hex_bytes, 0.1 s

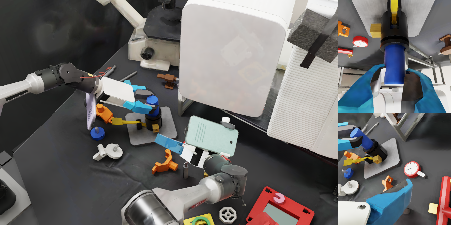R 31 984 671, -32 56 77, 88 47 3, 135. L -51 990 838, 75 63 19, -23 -2 97, 27. Camera 1119, 0 78 63, 100 0 0

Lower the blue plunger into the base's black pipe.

8008008008008008000008107FD808800800800FFF
